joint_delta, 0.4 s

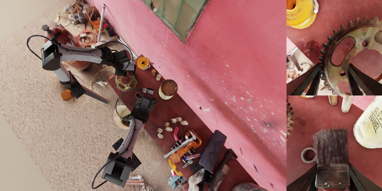R joints 28 89 52 -19 -3 -7, 331 -120 76, 46 31 -83, 59 -81 2, 47. L joints -27 105 71 -40 4 12, 344 120 58, 22 -19 -96, -64 -76 1, 50. Camera 225 -215 946, 12 14 -98, 77 -64 0

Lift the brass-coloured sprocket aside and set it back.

R459550442604458456457 L488501441552484478458
